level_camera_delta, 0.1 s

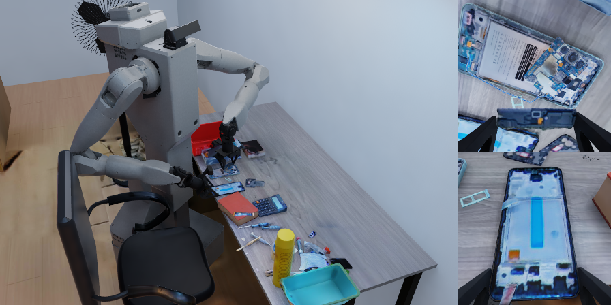R -76 1295 1566, 76 61 24, 31 0 -95, 75. L -6 1240 1706, 1 100 1, 77 -2 64, 67. Camera 1309, 0 56 83, 100 0 0

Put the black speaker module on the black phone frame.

R499502501501500501511 L500500500500500500492
